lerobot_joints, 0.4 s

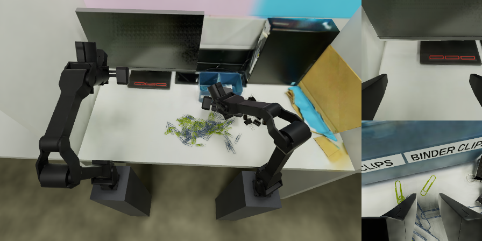R joints 31 101 56 -16 25 37, 375 -166 37, 59 -13 -79, -22 -98 0, 23. L joints 0 70 73 -45 -1 1, 353 313 263, 74 2 -67, 1 -100 -2, 86. Camera -181 14 830, 51 2 -86, 4 -100 0
{"right_j1.pos": 31.3, "right_j2.pos": 101.0, "right_j3.pos": 56.4, "right_j4.pos": -16.4, "right_j5.pos": 25.1, "right_j6.pos": 37.4, "right_grip.pos": 26, "left_j1.pos": 0.2, "left_j2.pos": 70.4, "left_j3.pos": 73.2, "left_j4.pos": -44.6, "left_j5.pos": -0.7, "left_j6.pos": 0.5, "left_grip.pos": 100}

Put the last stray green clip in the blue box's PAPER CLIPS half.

{"right_j1.pos": 29.4, "right_j2.pos": 104.0, "right_j3.pos": 57.9, "right_j4.pos": -14.1, "right_j5.pos": 24.3, "right_j6.pos": 35.5, "right_grip.pos": 28, "left_j1.pos": 0.2, "left_j2.pos": 70.4, "left_j3.pos": 73.2, "left_j4.pos": -44.6, "left_j5.pos": -0.7, "left_j6.pos": 0.5, "left_grip.pos": 100}
